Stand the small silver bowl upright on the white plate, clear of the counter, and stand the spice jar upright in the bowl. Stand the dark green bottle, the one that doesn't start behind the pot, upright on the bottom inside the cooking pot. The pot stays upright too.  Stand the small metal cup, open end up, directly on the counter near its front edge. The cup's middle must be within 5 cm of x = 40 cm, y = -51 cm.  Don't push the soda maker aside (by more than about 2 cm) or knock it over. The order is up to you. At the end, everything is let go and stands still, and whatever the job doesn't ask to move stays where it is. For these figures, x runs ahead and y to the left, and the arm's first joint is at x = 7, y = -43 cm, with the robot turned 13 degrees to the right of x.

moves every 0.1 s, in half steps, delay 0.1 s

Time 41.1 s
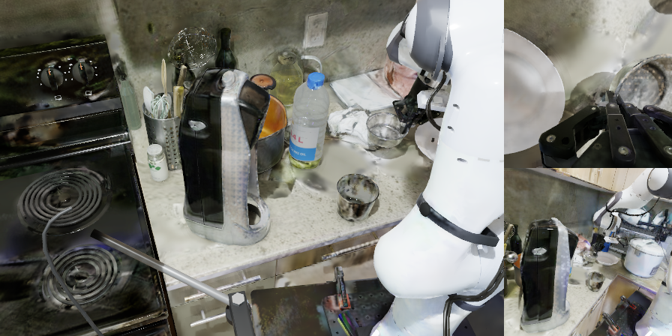C544 R609696491483598505402483497003e584570392

R586506518498476502497
R569506515498480502497
R574508516498482502497
R576510520498482502497
R587510522499480504497
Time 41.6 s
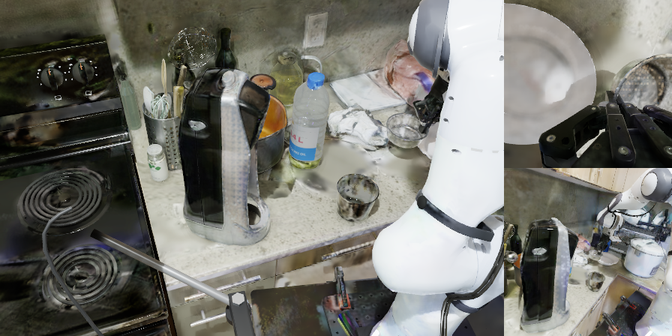C544 R623696492483598502402483486003e587574398

R570508519499484504497
R574510520501484504497
R575512524501484504497
R584514527501484506497
R565512524501486506497
